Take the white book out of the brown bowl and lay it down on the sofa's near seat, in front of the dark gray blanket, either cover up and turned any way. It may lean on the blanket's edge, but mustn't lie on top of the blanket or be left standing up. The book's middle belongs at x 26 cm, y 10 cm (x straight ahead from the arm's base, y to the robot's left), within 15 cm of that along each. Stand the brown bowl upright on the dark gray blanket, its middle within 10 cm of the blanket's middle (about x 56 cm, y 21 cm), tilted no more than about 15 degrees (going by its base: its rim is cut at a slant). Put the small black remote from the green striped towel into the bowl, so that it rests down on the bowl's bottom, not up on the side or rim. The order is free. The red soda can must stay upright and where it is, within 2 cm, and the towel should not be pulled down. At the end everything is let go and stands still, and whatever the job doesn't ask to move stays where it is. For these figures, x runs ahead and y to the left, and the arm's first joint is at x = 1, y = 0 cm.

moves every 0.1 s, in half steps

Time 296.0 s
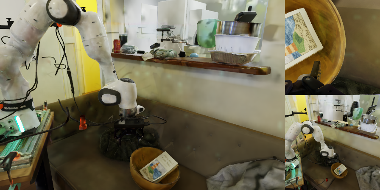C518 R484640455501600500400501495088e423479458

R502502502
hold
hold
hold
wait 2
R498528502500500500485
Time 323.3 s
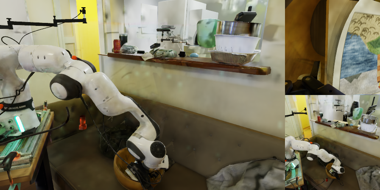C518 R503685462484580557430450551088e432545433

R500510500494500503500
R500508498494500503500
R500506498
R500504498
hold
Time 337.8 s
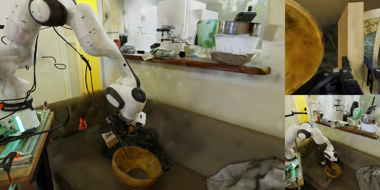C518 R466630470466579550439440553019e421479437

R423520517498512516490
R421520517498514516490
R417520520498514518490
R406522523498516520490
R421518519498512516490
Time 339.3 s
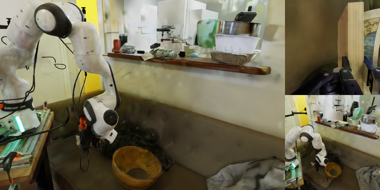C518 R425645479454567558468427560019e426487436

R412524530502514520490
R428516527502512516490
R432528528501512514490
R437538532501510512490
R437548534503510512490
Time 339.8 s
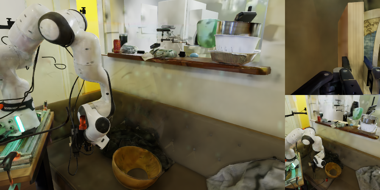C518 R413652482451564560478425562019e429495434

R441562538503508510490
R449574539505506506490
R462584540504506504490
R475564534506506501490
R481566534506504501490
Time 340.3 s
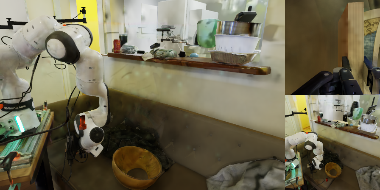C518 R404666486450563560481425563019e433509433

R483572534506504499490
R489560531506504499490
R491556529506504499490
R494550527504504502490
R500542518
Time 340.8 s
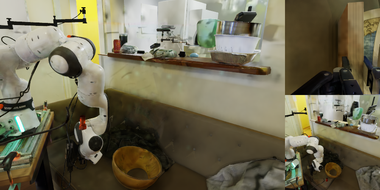C518 R403677488450562561482424563019e434521432

R503538512
R502534504504502500519
R502538502504502502519
R502544500504502502540
R500544498504500502533
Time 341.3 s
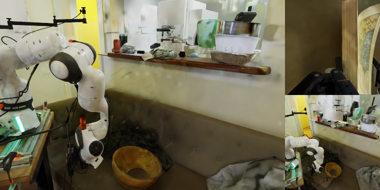C518 R404683486452563561482425563041e434526432

R499534488504500502523
R500524480504498504513
R500512480506498503500
R500502482506498503500e494510476
R499494486506498503500
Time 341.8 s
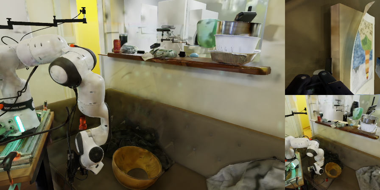C518 R406688481453564560481426564060e434530431

R497490490509498505500
R497490490509500505500
R497490490507500505500
R497490490507500505500
R495488490507500505500
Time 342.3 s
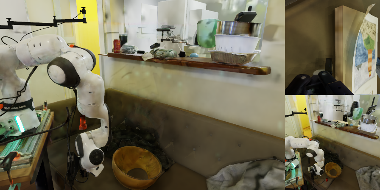C518 R407689477452564561481425564060e434530430

R494488497507500505500
R492488501507500505500
R490488505507498505500
R491488507507498505500
R491488507506498503500
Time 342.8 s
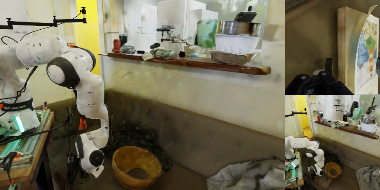C518 R407689476452563561481425563060e433530429

R491488507507500505500
R493490507
R495492507
R499496506
R501498506
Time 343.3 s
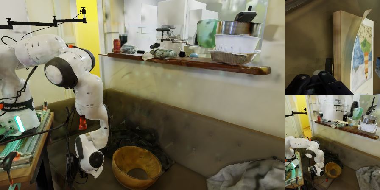C518 R406687476451561563483423561060e433530427

R499500506
R499500506
hold
hold
hold
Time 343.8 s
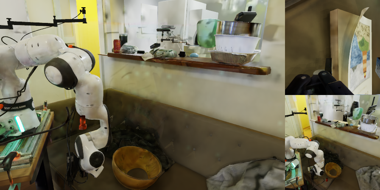C518 R406687478451560563483423561060e433529427

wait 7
R504454496
R506406495
R510362495498498498500
R516330495
R514358497
R514362501496500496500
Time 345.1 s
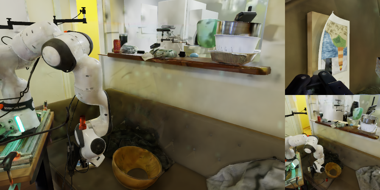C518 R409670477451562561481424562060e432512428

R516366504495500494500
R527374511491498489500
R542378516486496483500
R558398521478492476500
R569418526471490471500
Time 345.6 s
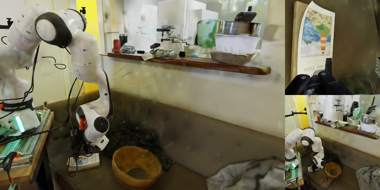C518 R417652479454570555472430566060e427492433

R575434529467486465500
R577446533464484463500
R579452533462484461500
R581454533464486461500
R583456530464486461500
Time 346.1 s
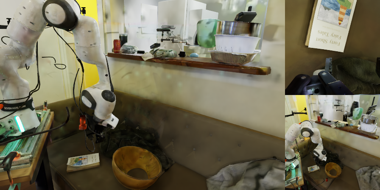C518 R433645485468589534451454574060e422479451

R583456528464486461500
R584456522464484461500
R586458520464482461500
R588458520464482461500
R590458522464482461500
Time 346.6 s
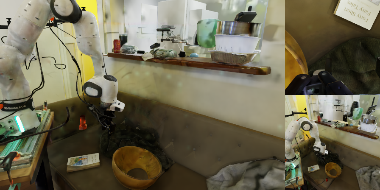C518 R449640490489599510436485575060e415473471

R594464521466484463500
R592474519471486467500
R572482513480490476500
R560504496488494483500
R551522483493496491500
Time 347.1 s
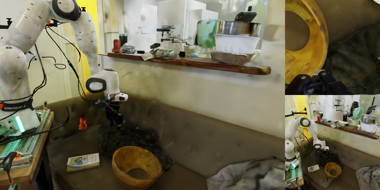C518 R461636494505600496429506571060e407473488

R548532473495498494500
R544534474496498496500
R540530480
R535526487
R533522491
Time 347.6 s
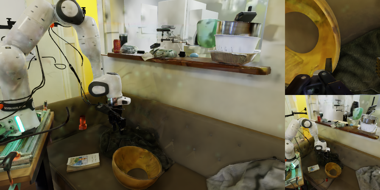C518 R465640490506600494430509571060e411477488

R531520493
R529518493500496496500
R528516493500494496500
R524514496500494496500
R520510498500494498500
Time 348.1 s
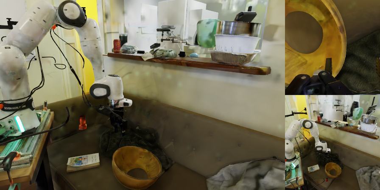C518 R467643488507600493431510572060e413480489

R516506500500494498500
R516504502500494498500
R514504501500494498500
R514504501500494498500e509506493
R512504501
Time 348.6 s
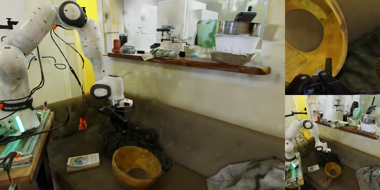C518 R469643489507599493429510570060e413480489

R510502499
R504502500
R500502504
R499500506
R496500504
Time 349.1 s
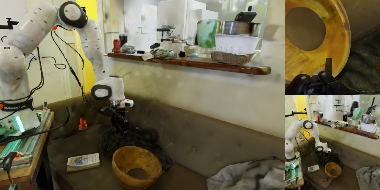C518 R470643488508599493429510569060e414481488

hold
hold
hold
hold
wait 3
R500528500
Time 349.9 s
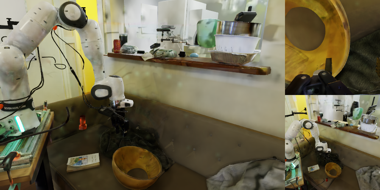C518 R470644489508599493429510570060e415482488

R504558500
R506582499
R512602499
R518610498
R520602500
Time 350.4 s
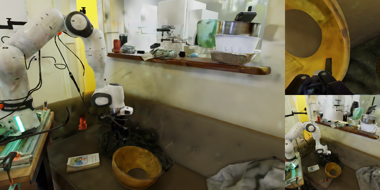C518 R469657488507600493429510570060e420492488

R520598500
R522594500
R520588500
R520584500
R518560500500500498460
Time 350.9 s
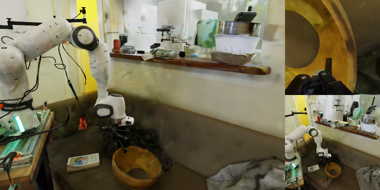C518 R470672488507600493429510570058e426506489

R518536500500500498460
R516518502500498498460
R514506503500498498460
R510502503500500498464
R508502501500500500474
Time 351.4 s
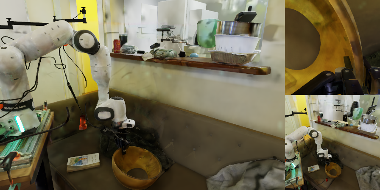C518 R471675488508599493429510570014e427510489

R506502499500500500485
R504502498500500500487
R504500498500500500487
R504500498500500500487
R504500498
R504500498
R502500498
R502500498
R500460504
R499418510
R498378518
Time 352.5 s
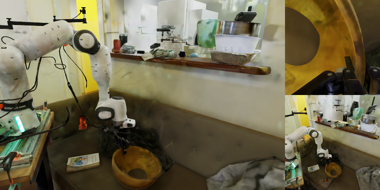C518 R473673489509599494430510570013e426508489

R492340523
R483358516
R473348517
R465344515
R463376508
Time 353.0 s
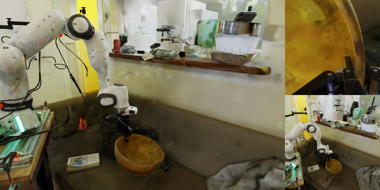C518 R476654493509599494428511569013e420493490

R464406505
R464438499
R467460495
R471468495
R476468496
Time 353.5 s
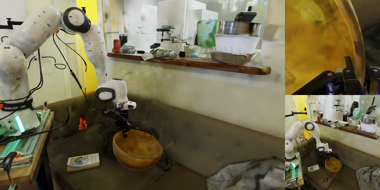C518 R473648492508599493429511569013e416486490

R482468502
R488472505
R494480505
R498490502
hold
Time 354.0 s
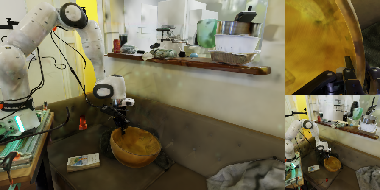C518 R471643493508599493429510570013e413482490

R504506496
R504508498
R504508500
R504508502
R504508502
R504508502
R504508502
R504508502
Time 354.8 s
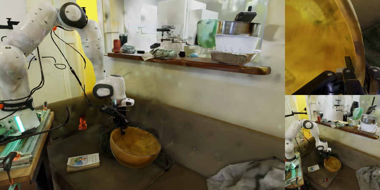C518 R471644493507599493429510570013e413482490

R506506501
R506504503
R506502503
R506500503
hold
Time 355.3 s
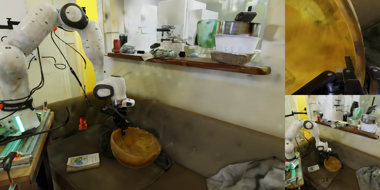C518 R471644493508599493429510570013e413482491

hold
hold
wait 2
R490498527
R481498556
R474496583
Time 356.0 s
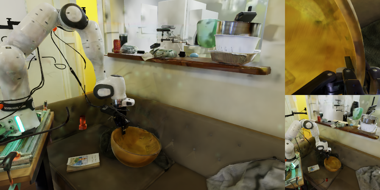C518 R471644496508599494429510570013e412482492

R467494600
R464494604
R467494598
R470494589
R474494583
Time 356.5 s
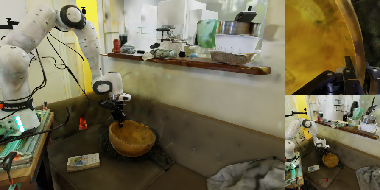C518 R464643517508600495428509569013e405483501

R476494583
R476494583
R476496585
R476496585
R474498585
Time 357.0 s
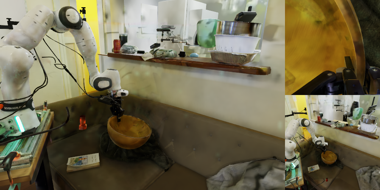C518 R459642534508600495428509569013e397484509

R476498585
R476498585
R476498587
R476498587
R476498587494502501490
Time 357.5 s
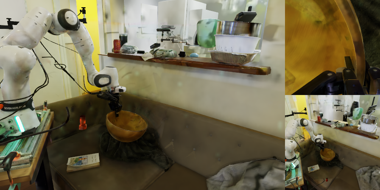C518 R453641552508600496429508570013e390486515

R478498586494502501490
R478500586494502499490
R481502580494502499490
R484522570492500499490e483542530
R486540560492500499490e491554531
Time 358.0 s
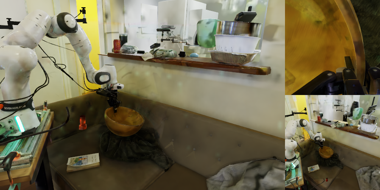C518 R448641569507600497429507570013e385490520

R495560535492500499490
R502570516492500499490
R504570502492500499490
R506556499492500499490
R508544501
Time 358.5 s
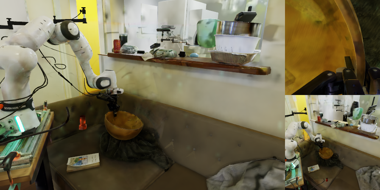C518 R447651572507600494429509570013e386500524

R508534503
R506528503
R504522502
R504520500
R504520500
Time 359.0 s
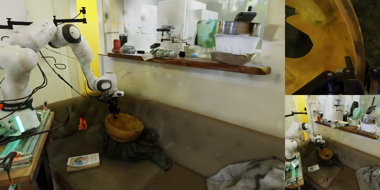C518 R447656572507600494429509569013e387504525

R504522500
R504522500
R504516500498502498537
R504512500498502498537
R502506500498500498536
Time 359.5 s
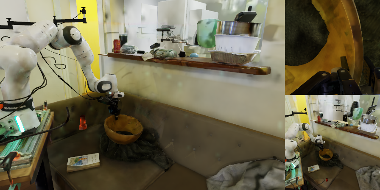C518 R448658573507600494429509570028e387506525

R500508498498500498526
R497510492498500498517
R497512490496500498507
R497512490
R495510492
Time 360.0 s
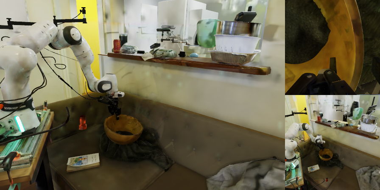C518 R448658573508599493429510570050e387506525

R495508494
R498506496
hold
hold
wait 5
R496458504
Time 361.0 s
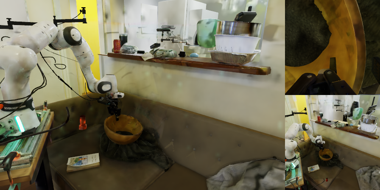C518 R448659572508599493429511570050e387506525

R493416507
R493376507
R490348499500500500500
R495334484502500502500
R502330474504500500500
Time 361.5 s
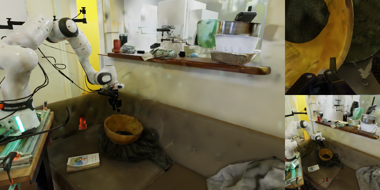C518 R451640578512599497429511569050e384494522

R513332465506500499506
R518336458508498497506
R520340458508496497509
R520342460510494497500
R521344464510492497507e485392409
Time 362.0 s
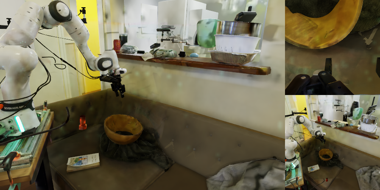C518 R460611577519598505430510571060e381475511

R521344466512492497500e485400405
R523346466512492497506
R525346464514492497500
R525348464512492497506
R525350466512492497500
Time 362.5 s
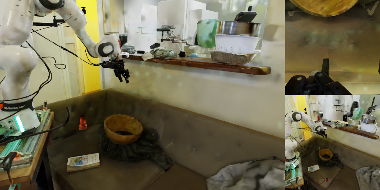C518 R469583576526595516429508570068e379462498

R525352466512492497507
R525354468512490497500
R525356468512490497507
R525356468510490497500
R527356469510490497507
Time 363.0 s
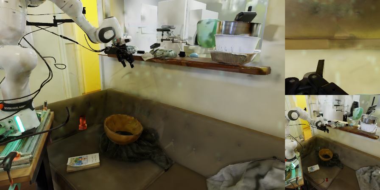C518 R478555574532591526429505570078e377454485

R530356475510490495500
R534356479512490495506
R537358482512490495500
R543366492512490495507
R549372503511490493500
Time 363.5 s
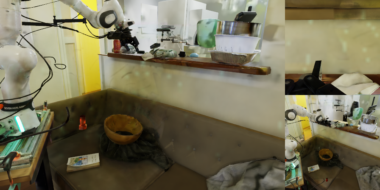C518 R487528572538586536427504569086e375450475

R558384523512490495500
R564396540514490495500
R576410563514490495500
R588422580515490493500
R599432595515490491500
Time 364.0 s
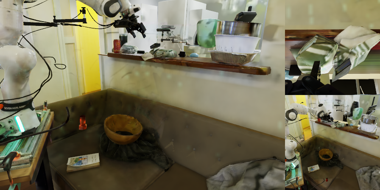C518 R499506579543578546426501567088e378451478

R604436605515490491500
R578460581507490493500e567556568
R551482555504492498500e550542543
R527496532500492500500
R511498515500492502500
